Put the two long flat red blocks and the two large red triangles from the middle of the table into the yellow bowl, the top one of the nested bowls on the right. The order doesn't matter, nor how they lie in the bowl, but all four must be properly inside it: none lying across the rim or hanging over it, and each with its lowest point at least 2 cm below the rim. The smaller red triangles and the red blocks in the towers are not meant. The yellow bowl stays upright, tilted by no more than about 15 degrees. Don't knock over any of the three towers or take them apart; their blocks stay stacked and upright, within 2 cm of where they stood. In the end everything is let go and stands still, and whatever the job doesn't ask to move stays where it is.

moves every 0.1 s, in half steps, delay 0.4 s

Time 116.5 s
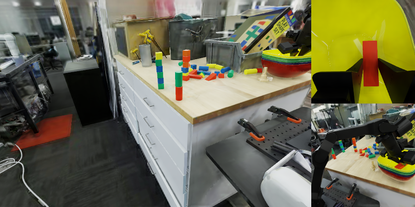C528 R676553450517590541598487487025

R500502500500500500519
hold
hold
hold
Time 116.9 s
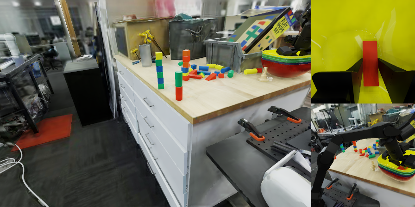C528 R676556450516592537599488487044

hold
R496470498504498499500
R492442493508498497500
R473414488509494498500
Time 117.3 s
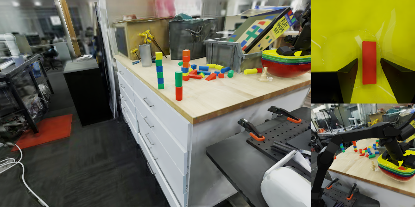C528 R676556450516592537599488487045

R455404484508490501500
R427420483506484505500
R405440487505478506500
R382472494503472508500
R372488494503468508500
